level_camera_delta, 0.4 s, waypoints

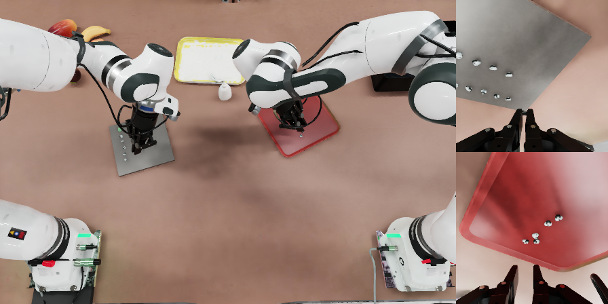R 231 976 457, 59 75 -29, 41 3 91, 22. L -310 966 371, -36 82 -45, 72 -7 -69, 9. Camera 1045, -1 94 35, 100 1 0

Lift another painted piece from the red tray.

R503516513500499491499 L505519506505500505491
